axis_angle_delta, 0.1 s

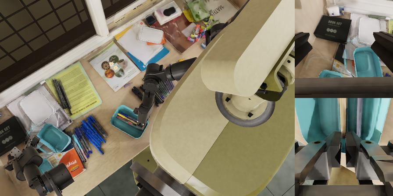R 276 1 54, -7 27 -96, 16 -95 -27, 6. L 586 402 253, 72 0 -69, -2 -100 -2, 78. Base. Camera 104 186 1287, 18 -24 -95, -79 -61 0

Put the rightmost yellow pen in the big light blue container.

right position: 0.0 0.0 -0.9; rotation: 0.57 0.61 -0.55 0.1; gripper: 0.0
left rotation: 0.25 0.81 -0.53 0.1
base: 0.0 0.0 0.0
